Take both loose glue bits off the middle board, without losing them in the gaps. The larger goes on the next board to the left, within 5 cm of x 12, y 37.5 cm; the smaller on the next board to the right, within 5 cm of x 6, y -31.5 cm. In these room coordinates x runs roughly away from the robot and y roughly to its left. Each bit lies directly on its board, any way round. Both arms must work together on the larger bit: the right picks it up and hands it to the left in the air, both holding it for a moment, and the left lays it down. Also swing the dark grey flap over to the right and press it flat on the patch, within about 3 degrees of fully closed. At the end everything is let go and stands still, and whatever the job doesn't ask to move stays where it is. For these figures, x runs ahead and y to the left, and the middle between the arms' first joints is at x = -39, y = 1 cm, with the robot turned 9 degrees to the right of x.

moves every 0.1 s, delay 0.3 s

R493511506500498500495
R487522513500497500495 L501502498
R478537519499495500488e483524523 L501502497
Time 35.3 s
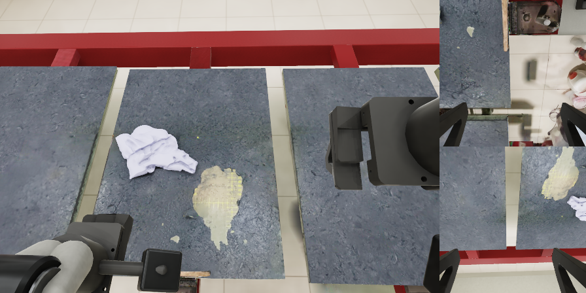C560 R536568282499596529400498502090e600530211 L457608258500600500496500400089e399521209

R475544523500494500491e478524525 L501501498
R471541526501493501486 L501501499
R469538527501493501490 L501501499
R468544524500493501486 L500501499
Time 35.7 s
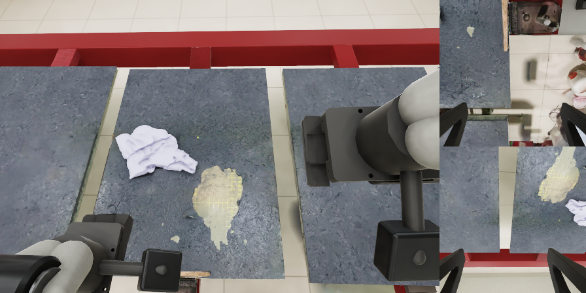C560 R531579288498596528400499497077e595538217 L457608258500600500496500400089e399521209

R467548521499492501491e467524522
R468545523499492501486e464521520
R470541525501493500491
R467539526501493502486
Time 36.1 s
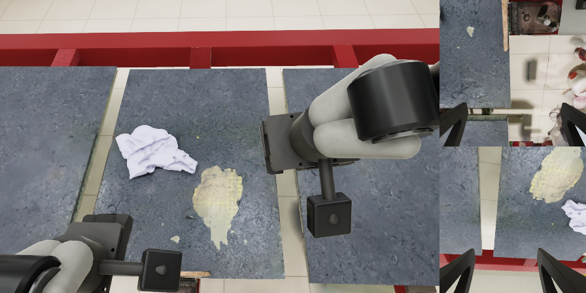C560 R520595300495595531401499487057e583551227 L457608258500600500496500400089e399521209

R466544522499492502491
R468545521499493501486
R466542521500493501491
R473538514500495501493
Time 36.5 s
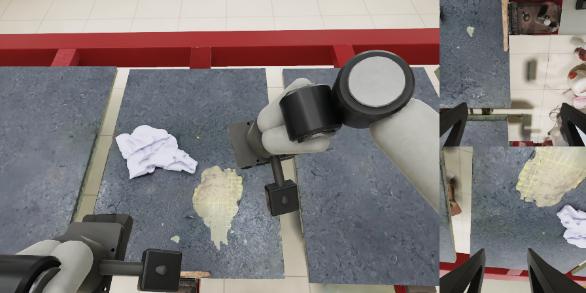C560 R510613311492595532403500477038e567560235 L457608258500600500496500400089e399521209

R482535509500497501500
R490526505e484487508
R499521502e490486507
R499508501
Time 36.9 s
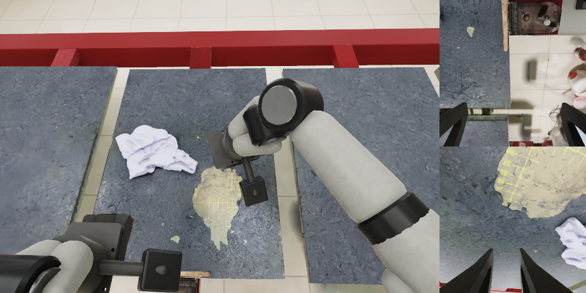C560 R499630319489595531405499470024e550563240 L457608258501600500496500400089e399521209

R502501502
R499498502
R499498502
R498498501
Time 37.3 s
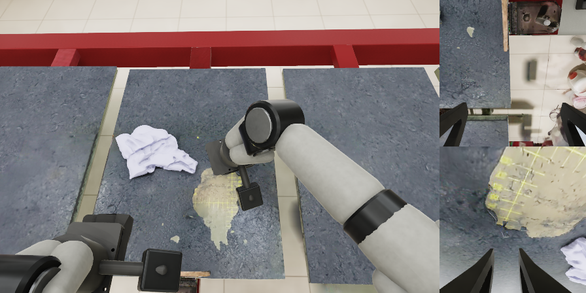C560 R499638320490595531405500469024e547560242 L457608258501600500496500400089e399521209

hold
hold
hold
hold
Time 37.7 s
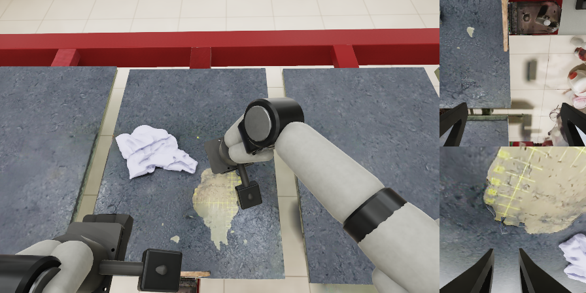C560 R498637320489594531405499469024e547560242 L457608258501600500496500400089e399521209

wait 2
R502506499
R504511499
R502514499e494493503
R500513499e491490504
R499507500
R497502502
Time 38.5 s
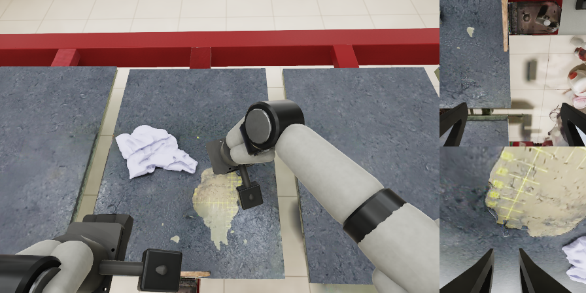C560 R499640320489594531405499469024e546559242 L457608258501600500496500400089e399521209

R496503501
R499505500e490491503
R499505500e491489504
R500502501
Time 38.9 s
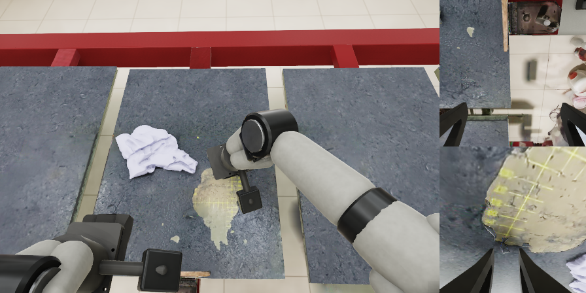C560 R499643320489594531405499469024e544557243 L457608258501600500496500400089e399521209

R499503498
R499503498
R500503498499500500495
R499503498499500500495
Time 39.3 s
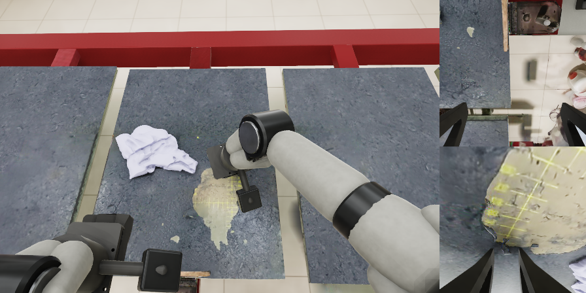C560 R499644321489594532405499469024e541554244 L457608258501600500496500400089e399521209

R498503497499500500492
R498503496499500501492
R499503497499500501494
R500503497499500500495
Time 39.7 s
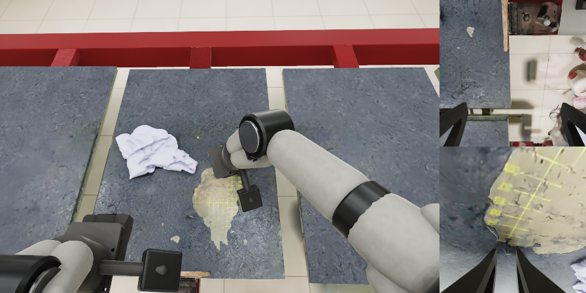C560 R499644321490594531405500469017e541554244 L457608258501600500496500400089e399521209

R498503496499500500495
R498503497499500501495
R500503497499500500495
R498502497499499500495
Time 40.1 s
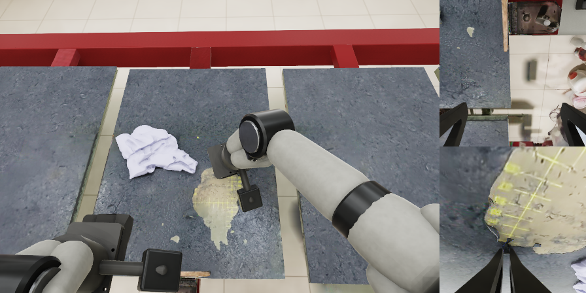C560 R500644321490594532405500469006e541554244 L457608258501600500496500400089e399521209

R498502497500499500506
R497502497
R500503498
R501504497
R499502498
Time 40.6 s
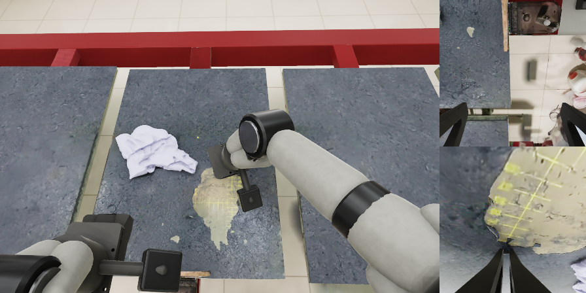C560 R499644321489594532405500469006e541554244 L457608258501600500496500400089e399521209

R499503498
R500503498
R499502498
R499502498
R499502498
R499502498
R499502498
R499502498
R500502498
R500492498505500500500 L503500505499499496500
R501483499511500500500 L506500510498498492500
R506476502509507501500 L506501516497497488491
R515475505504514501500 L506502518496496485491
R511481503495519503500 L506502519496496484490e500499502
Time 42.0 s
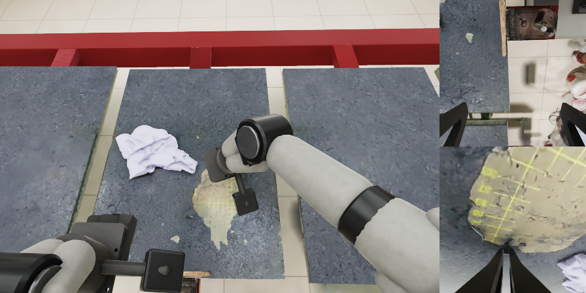C560 R495642319487593535406499466006e545555243 L459608259505600498495498400089e399521209

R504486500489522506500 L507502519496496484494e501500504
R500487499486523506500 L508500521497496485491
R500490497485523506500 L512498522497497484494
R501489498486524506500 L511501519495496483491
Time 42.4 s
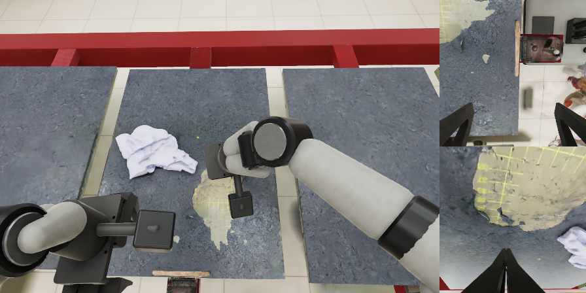C560 R498635318491593536401495487001e555557240 L462608266527596493499492400076e398523209

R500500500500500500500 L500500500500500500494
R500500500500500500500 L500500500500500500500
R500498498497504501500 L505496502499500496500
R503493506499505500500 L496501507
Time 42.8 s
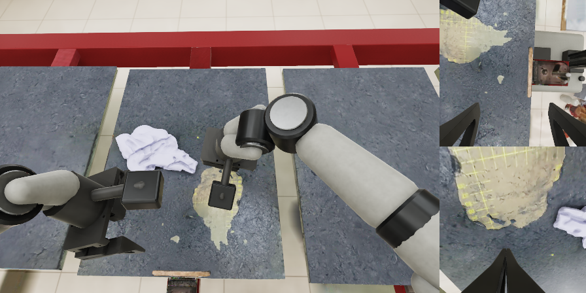C560 R498632316491597521402487517001e554558240 L465607275545589491502489401064e398525211

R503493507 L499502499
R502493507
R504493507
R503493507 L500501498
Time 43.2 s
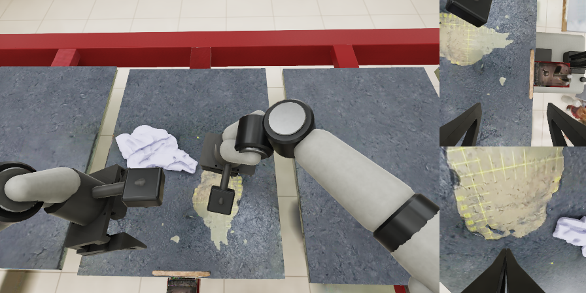C560 R496634313490598518403486518001e554559240 L466606275546588491502490401062e398526212

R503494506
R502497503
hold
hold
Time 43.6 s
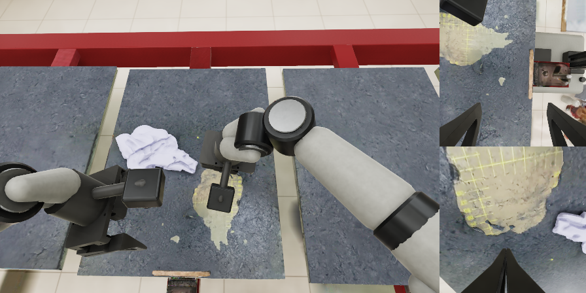C560 R497633315490598519403487518001e554559240 L466606275546588491501489401062e398526212

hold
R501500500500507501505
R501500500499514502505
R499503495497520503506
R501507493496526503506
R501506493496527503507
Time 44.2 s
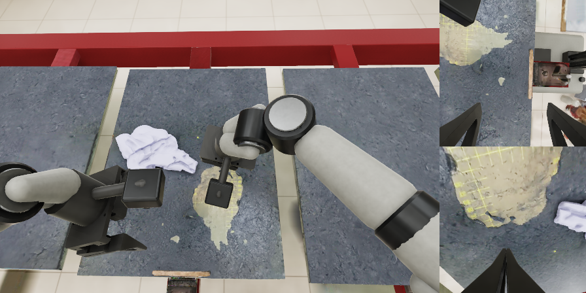C560 R497631316492597521404486525001e555559240 L466606275546588491501489401062e398526212

R500506493496526504506
R499505493496527504506
R500505493496527504500
R499504494497527504500
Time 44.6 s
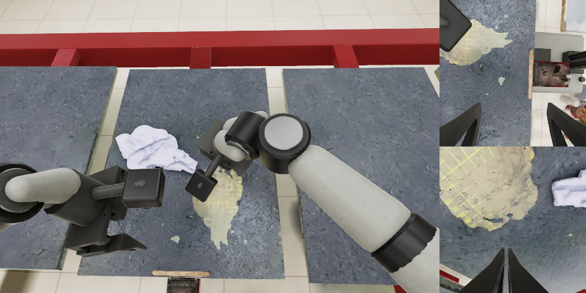C560 R498632316496598520421484559004e556565236 L466606275546588491502489401062e398526212

R497503495497527504500
R496502496497526504500
R496502497497526503500
R496502496498527503506e485500503
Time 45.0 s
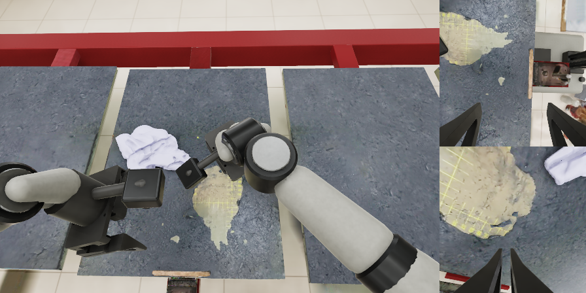C560 R500633314499599516453485587008e555571233 L466606275546588491502489401062e398526212

R495502496498527504506e484496505
R498502497497526503505
R499502499497527503500
R495500499498527503500
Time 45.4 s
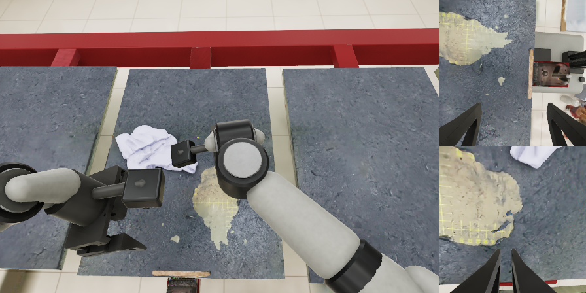C560 R500633314500599513492487599012e548573233 L466606275546588491502489401062e398526212

R496501497498527503500
R497504495497526503505e478492506
R498504496497527503505e477491507
R499500500498527503505
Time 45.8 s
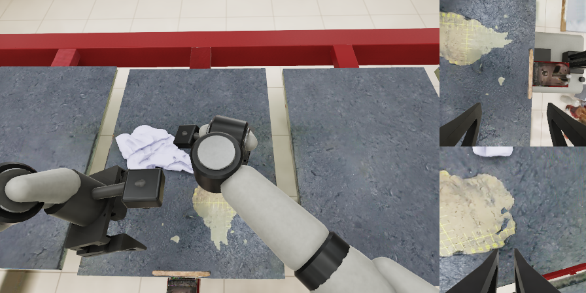C560 R500634313500600509532491594015e540572236 L466606275546588491502489401062e398526212

R496497501499527503500
R496502500499521502500
R496508497498515501500
R498511496499508500500
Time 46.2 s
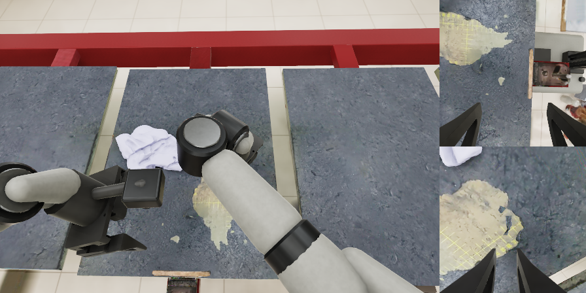C560 R501635312497600504568499573020e531569238 L466606275546588491502489401062e398526212

R498510497
R499507499
R500503501
hold
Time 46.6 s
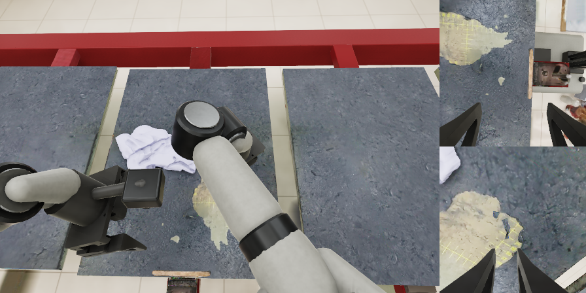C560 R500637312496600503581502559021e523568238 L466606275546588491502489401062e398526212

R501502500
R502502500
R502502500
hold
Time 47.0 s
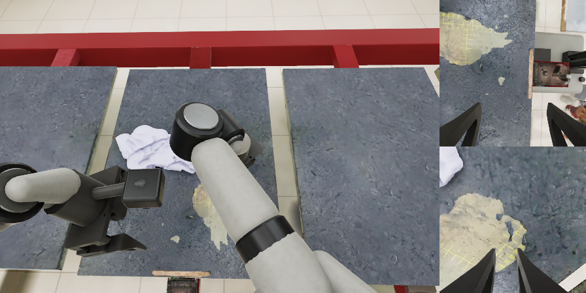C560 R499637312496600503581502559021e523568238 L466606275546588491502489401062e398526212

hold
hold
hold
hold
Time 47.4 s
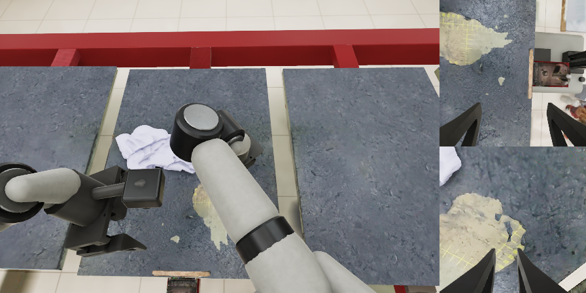C560 R500638312496600503581501559021e522569238 L466606275546588491502489401062e398526212

R502505498
R504510497
R502513497
R500511500
R500508501
R495505499
R497504500
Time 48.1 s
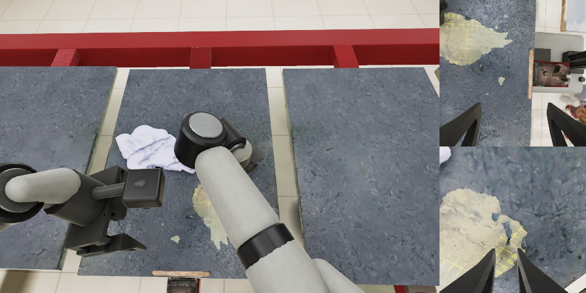C560 R501642311497600503581500559021e522570237 L466606275546588491502489401062e398526212

R499505500
R499504499
R498503499
R499503499
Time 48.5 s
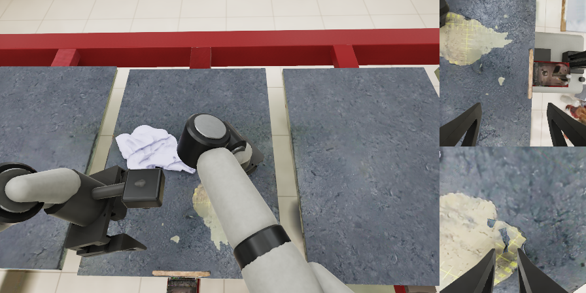C560 R501644311497600504581500559021e521570237 L466606275546588491502489401062e398526212

R499503498
R500503498499499501495
R499503498499499501495
R498502498499500501492
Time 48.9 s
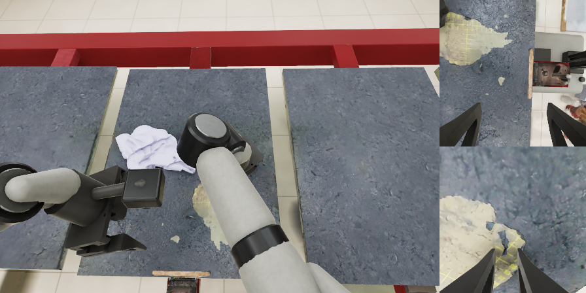C560 R501644312497600504581500559021e520570237 L466606275546588491502489401062e398526212

R499501498499500500494
R500502498499500500495
R500501499499500501495
R501501499500500501495
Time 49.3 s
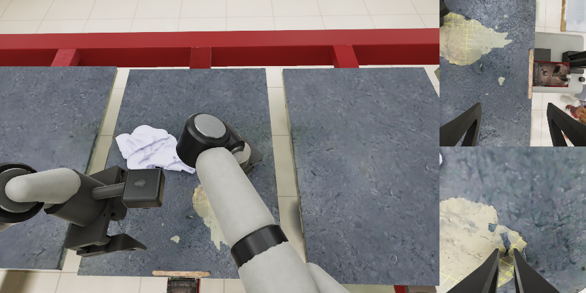C560 R500644312497600504580500559012e520570237 L466606275546588491502489401062e398526212

R502501500
R504503499
R502501499
R501501499499500500506
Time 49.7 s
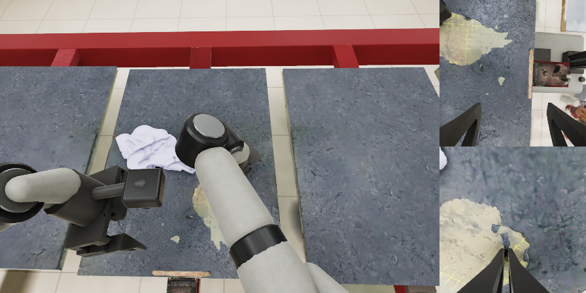C560 R500644312496600504580500559005e520570237 L466606275546588491502489401062e398526212

R503501499
hold
hold
R502501500
hold
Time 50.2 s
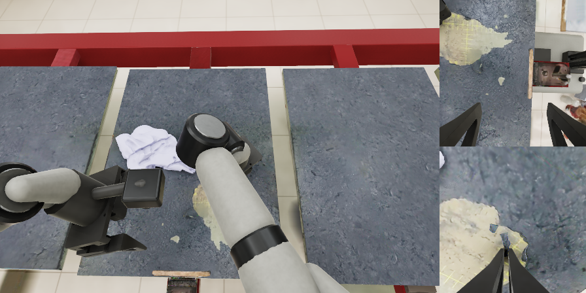C560 R500644312496600504580500560005e520570237 L466606275546588491502489401062e398526212

hold
R501499499
R501497499
R501495500
R499492501
R497492502
R496494502
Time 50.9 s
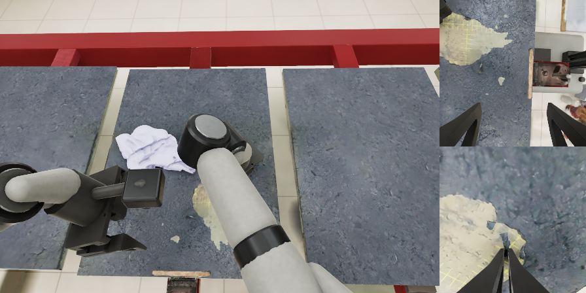C560 R501644311497600504580500560005e521570237 L466606275546588491502489401062e398526212

R495495503
R495495503
R494494503
R493494503
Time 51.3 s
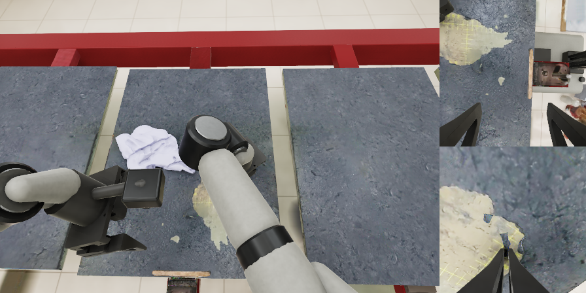C560 R502644310498600503581500559005e522571237 L466606275546588491502489401062e398526212

R494495503
R496497502
R498498502
R498499501
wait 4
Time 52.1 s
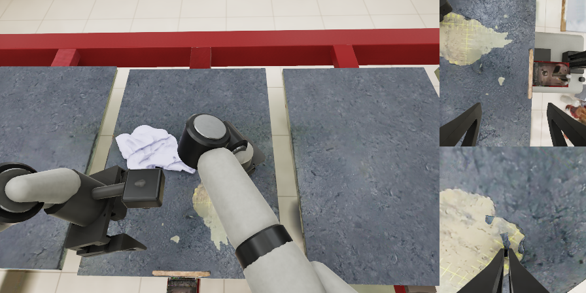C560 R502644311498600503581500559005e522570237 L466606275546588491502489401062e398526212

R500489500 L502500505502500496500
R500479500 L505500509503500491500
R500473502504498505500 L507501513503501486492
R503475501506496509500 L505502517504500484492
R507487496507493514500 L507503517504500483492
R506497492507491517500 L509503516504500482500
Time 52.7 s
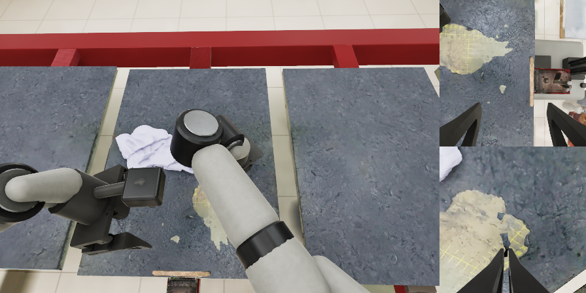C560 R499637311495600504580502561005e525571236 L468606276554584491499490400060e398528212

R504502489507490519500 L511502517504501482492
R501499490508490520500 L511502516504501482494
R501497492509490520500 L511501515504501481493
R499497491508490520500 L511501515504501481500
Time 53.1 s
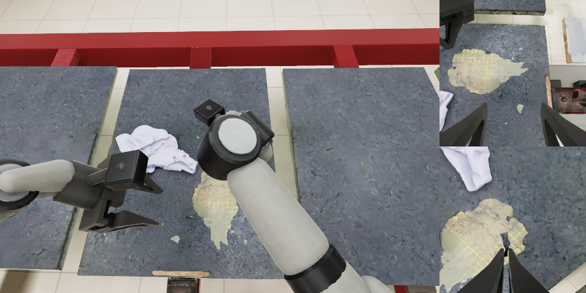C560 R498628312472595516570509570005e538581229 L470607284572569496497497400049e398535212

R499497491508490520500 L511502516504501482493
R498495491509489520500 L512501516504501482495
R497495491509489520500e506512478 L513500515504502481492
R497495491508489520500e507509482 L512500515504502481495
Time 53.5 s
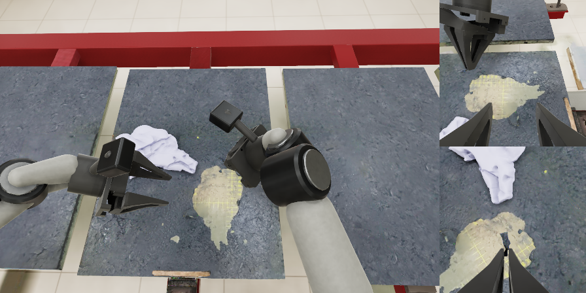C560 R497624310443579523555516582005e542592216 L474607291587549498496504400040e401547215

R499494492509490519500 L512500516504501481493
R500493494509490519500 L513500516505501481495
R497497491508489520500 L515499514505501482493
R496495492508489520500e506500500 L518499512504501484500
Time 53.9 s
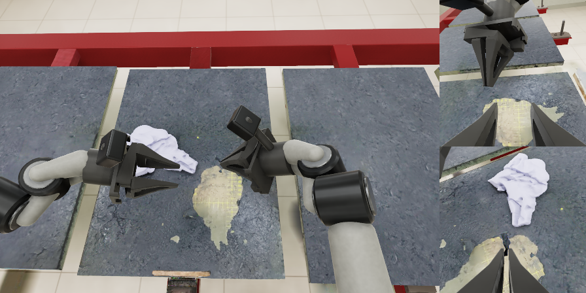C560 R496619308419554522535515592005e543597208 L478607298597525498496510401030e409561218

R496492493508489520500e511497506 L522499507502501490500
R500492495509490519500 L524498505501500496500
R502493497508492516500 L521497503
R500494497506493513500e508492514 L517498501
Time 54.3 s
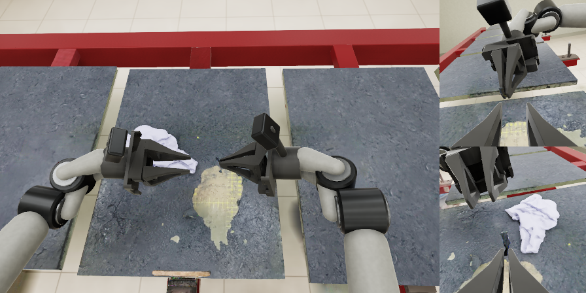C560 R494615306404525514517509598005e543598207 L483608303600504498497515401022e421573223

R498494498504495507500e511493509 L511498500
L504499501
R503503500 L501499502
R502502500 L501499502
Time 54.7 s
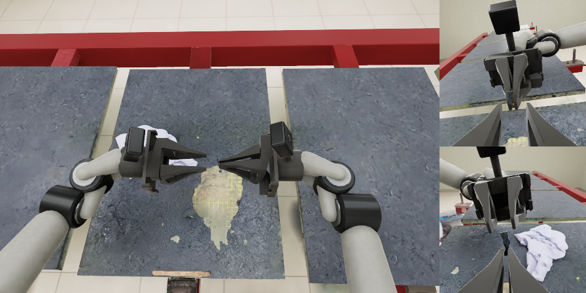C560 R493612304400502504504500600004e545596211 L489607303600501498498517401022e424574224

R502502500 L502499501
R501502500 L501499501
hold
hold
hold
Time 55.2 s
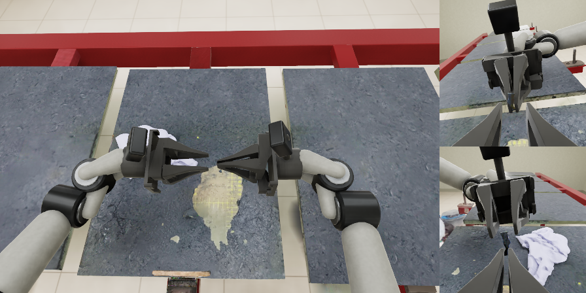C560 R493611304400502503503499600004e546595212 L490607303600501498498517401022e424575224

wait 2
L504498501
L507496502
L510495501
L510497500
L508499499
L506500499
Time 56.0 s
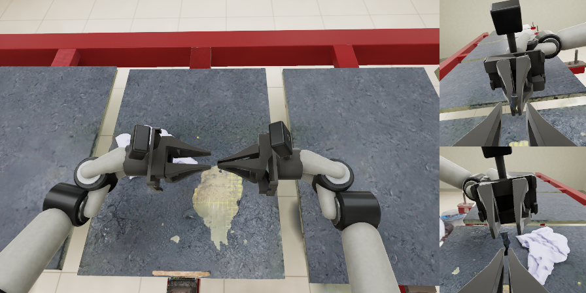C560 R493611304400502503503499600004e546595212 L491607304600502499498516401022e424574224

L504499499
L502499499
L501499499500500500495
L500500499500500500495
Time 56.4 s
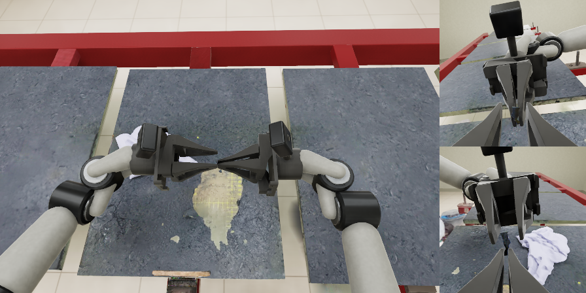C560 R494611304400502503503499600004e546595212 L494606304600501498498517401022e425574225

L500500499500500500492
L500501499500500500492
L500501499500500500494
L500500500500500500495
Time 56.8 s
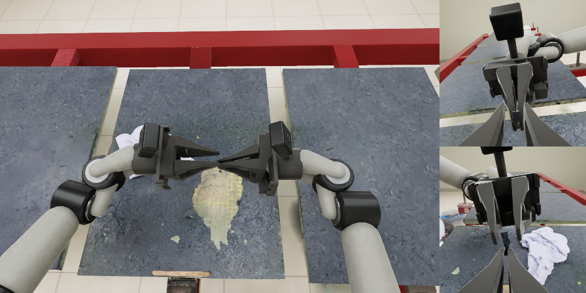C560 R494611304400502503503499600004e546595212 L495606304600501498498517401016e425574225

L500500500500500500495
L499500500500500500495
L499500500500500500495
L500500500500500500495
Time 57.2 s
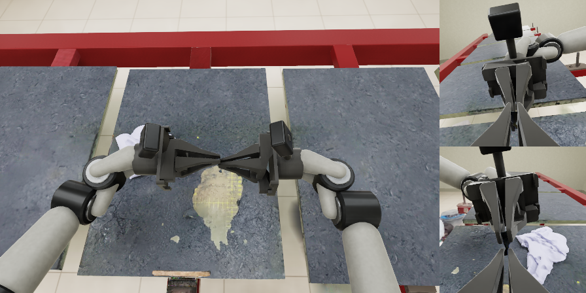C560 R494611304400502503503499600004e546595212 L495606304600501498498517401006e425574225

L500500500500500500506
hold
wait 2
R500500500500501500519
R500500500500500500519
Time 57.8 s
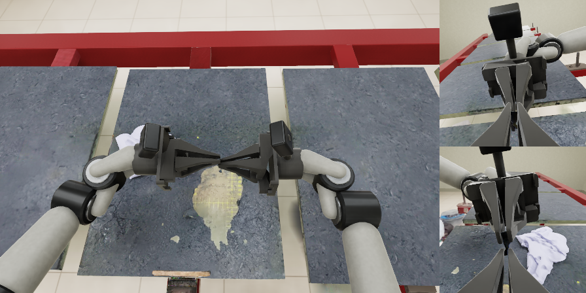C560 R494611304400502503503499600004e546595212 L495606304600501498498517401006e425574225

R500501499499500500512
hold
hold
hold
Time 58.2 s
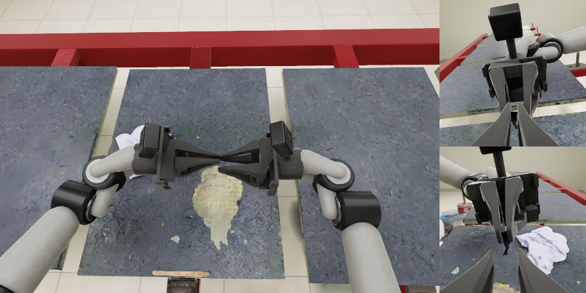C560 R494611304400502503503499600022e546595212 L495606304600501498498517401006e425574225

hold
R504500500 L485500500
R507500500 L470500500
R508501501501499497500 L453506498500500511500
R509502502501499495500e525491505 L442514495500499522500
R506504505503497486500e533485511 L438514494501500527500
R503508508505496477500 L441511496501500527500
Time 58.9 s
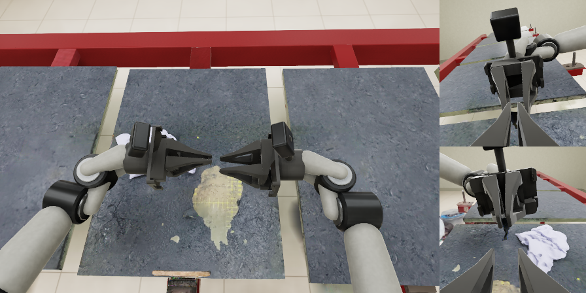C560 R495612304400503504504500600022e548594212 L489606304600503497497517401006e422573224

R501508510506496474500 L442513494500500527500
R496505509506495475500 L441513494500500527500
R497506510506495475500e517476521 L441513495500500527500
R499506511506495475500e515473522 L441512495501500527500
